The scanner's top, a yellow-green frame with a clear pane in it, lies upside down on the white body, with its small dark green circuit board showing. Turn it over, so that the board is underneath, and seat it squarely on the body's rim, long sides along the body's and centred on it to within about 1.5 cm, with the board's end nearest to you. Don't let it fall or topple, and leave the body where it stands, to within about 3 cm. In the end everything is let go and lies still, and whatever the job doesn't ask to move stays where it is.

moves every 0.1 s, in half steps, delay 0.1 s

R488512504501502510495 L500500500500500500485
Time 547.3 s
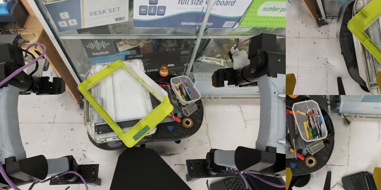C558 R582636351498589546600499505093 L406638346500588547600499502093

R477524509503504520495 L500500500500500500485
R454546516503506540487 L500500500500500500476
R433552523510508557489 L500500500500500500484
R419550527515510569484 L500500500500500500476
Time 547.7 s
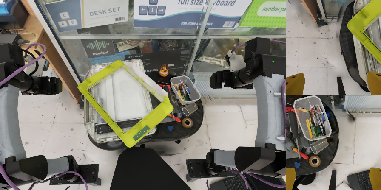C558 R579644352491590542600508502081 L406638346500588547600499502067

R415540532520512574489 L500500500500500500484
R414530536523514578484 L500500500500500500476
R414524536525514579489 L500500500500500500484
R416520536525514579483 L500500500500500500477
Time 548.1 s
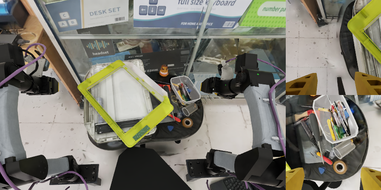C558 R568657353467583545592540495061 L406638346500588547600499502037

R418512533525512579488 L500500500500500500484
R419502531525512577493 L500500500500500500480
R421496529526510575500 L500500500500500500488
R425486524526508571500
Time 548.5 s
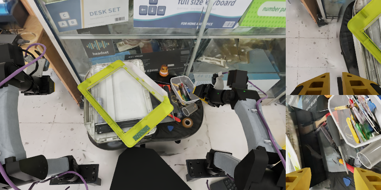C558 R559669355446566553571569487047 L406638346500588547600499502007

R430478522527506567500
R440468518526504561500
R444464516526504557500
R449458511527502553500
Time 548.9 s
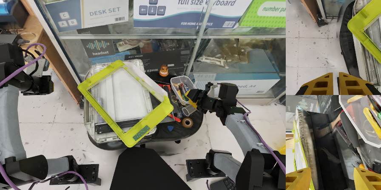C558 R550675356434546560547587484046 L406638346500588547600499502003

R453456508527502549500
R458456506527500547500
R460458503524500543500
R466460501521500539500
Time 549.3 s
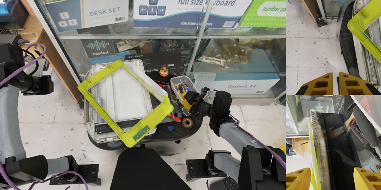C558 R544677356429528565526596486046 L406638346500588547600499502003

R469456498523500535500
R478454501522502527500
R482456502521504523500
R488458504521504517500
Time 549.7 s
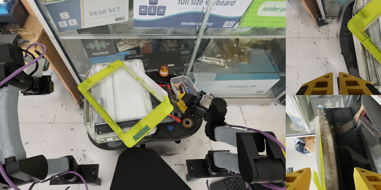C558 R540677355426515565510599488046 L406638346500588547600499502003

R490466503518504514500
R494470501515504510500
R496472501513502506500
R498478500511502505500
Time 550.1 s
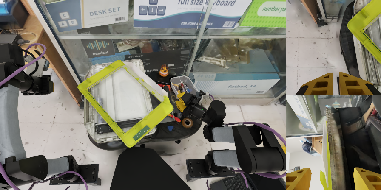C558 R538675355426508567504600492046 L406638346500588547600499502003

R498482500508502503500
R498486500508502501500
R498488498508500501500
R498488498508500501500
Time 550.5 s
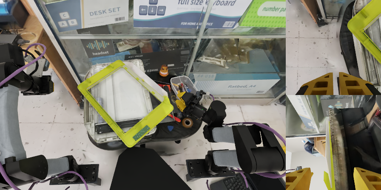C558 R539674355426507567503600493046 L406638346500588547600499502003

R498488498506500501500
R496490499506500501500
R496492499
R498492498
R498492498
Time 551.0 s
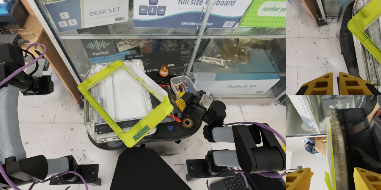C558 R539673355426506567503600494046 L406638346500588547600499502003

R498490498
R498490498
R498490498
R498490498
R498490498
R497490496
R498492498
R498494498
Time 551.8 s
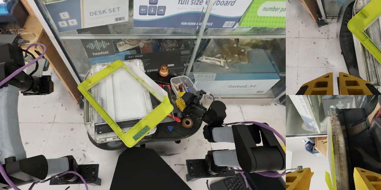C558 R539673355426506567503600495046 L406638346500588547600499502003

R498494498
R498496498
R498496498
R498496498
R498496498
R487498494502502500500
R478496487502506500500
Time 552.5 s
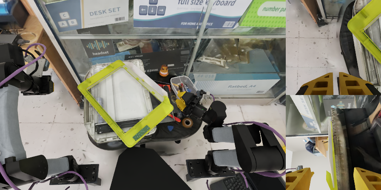C558 R538673355426505567503600495046 L406638346500588547600499502003

R465496479502512498500
R461492477502518498500
R461498479500522498500
R468510486494528499500
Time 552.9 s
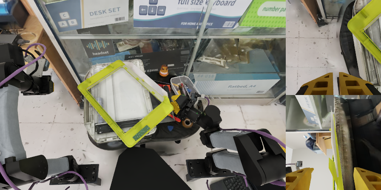C558 R530671350426503567503600499046 L406638346500588547600499502003

R474518489492532499500
R479516491494534499500
R481510492496536501500
R483504494500536500500
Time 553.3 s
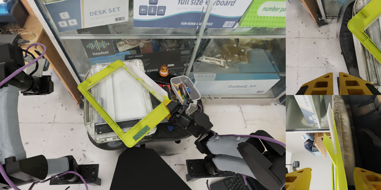C558 R520672344430504571503600497046 L406638346500588547600499502003

R486502498502534502489
R490494499504534503489
R492484503507532507489
R490478503509528509494
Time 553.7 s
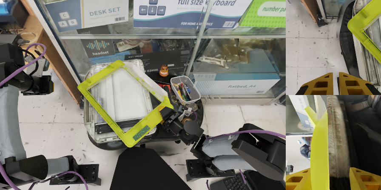C558 R515675340438507578505600496035 L406638346500588547600499502003

R491480507507522507500
R491482507507518507500
R495482509505512505500
R495482509505508505500
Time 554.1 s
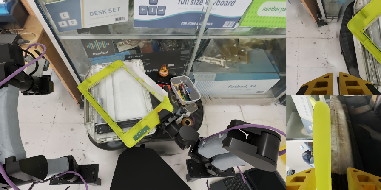C558 R514675339444504583503600498031 L406638346500588547600499502003

R497482508504506503500
R493482507504504503500
R493482507
R491482507
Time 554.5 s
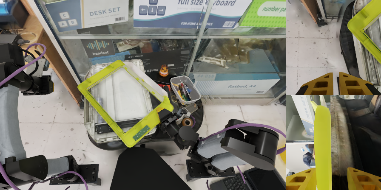C558 R514675339446503584503600498031 L406638346500588547600499502003

R491484505
R491482507
R491484507
R491484505
R491484505
R491484505
R491484505
R491484505
R493488505
R496492503
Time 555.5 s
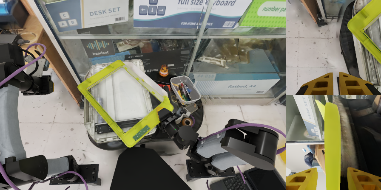C558 R513673339447502585501600499031 L406638346500588547600499502003

hold
hold
hold
R498502500500500498485
R498506500500500500485
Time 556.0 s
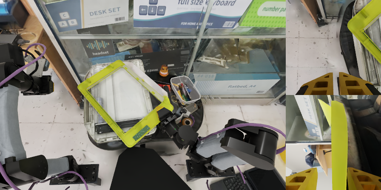C558 R513673340447501585501600499028 L406638346500588547600499502003

R500506500500500500476
R500506502500500500483
R500504500500500498486
R502504500500500498486
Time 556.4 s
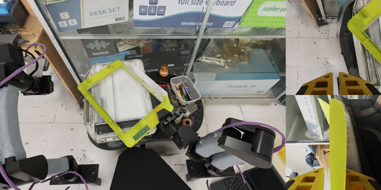C558 R513673340447500585501600500015 L406638346500588547600499502003

R502504500500500498486
R500488500501500504490
R500470500503500510490
R500436500509500521490
R500404500512500533490
R504356499519498550490
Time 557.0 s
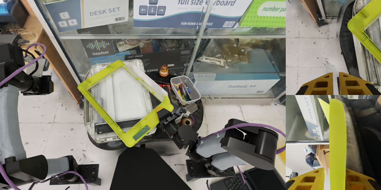C558 R513672340447501585501600500015 L406638346500588547600499502003

R508310497527498569490
R507288495527498569490
R507268493525498569490
R504244483525500563490
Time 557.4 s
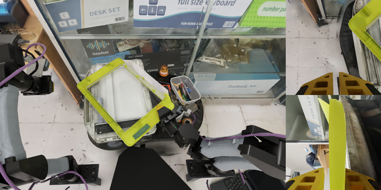C558 R513666340447500585502600501015 L406638346500588547600499502003

R501236476526502557490
R493236467527506537490
R493246463529510518490
R495262464531514502490
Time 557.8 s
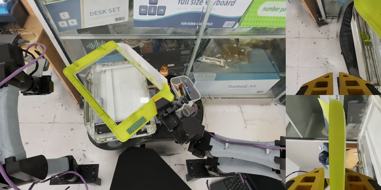C558 R508641336447492585499600509015 L406638346500588547600499502003

R504278467531516492490
R508294473531518488490
R507308477530520486490
R503326477530518486490
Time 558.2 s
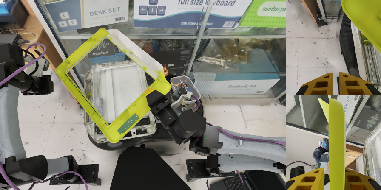C558 R502619331448494585525594522015 L406638346500588547600499502003

R499336476530518484490
R499344476528516484490
R499344476528514486490
R501350478526514486490
